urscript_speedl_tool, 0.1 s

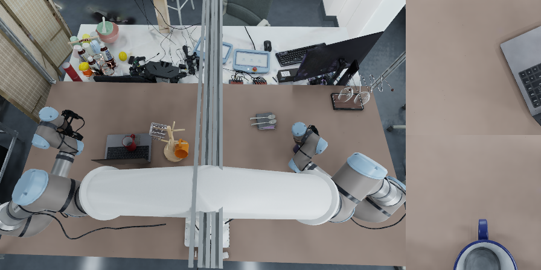R 603 1537 631, 36 93 9, 24 0 -97, 88. L -778 1397 626, -6 100 5, 93 7 -35, 88. Camera 1634, -1 91 42, 100 1 0

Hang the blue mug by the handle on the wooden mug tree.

speedl(in_tool([0.001, 0.001, 0.045, 0.00, 0.00, 0.00]), a=5) # right
rq_move(0) # right
speedl(in_tool([0.000, 0.000, 0.000, 0.00, 0.00, 0.00]), a=5) # left
rq_move(0) # left
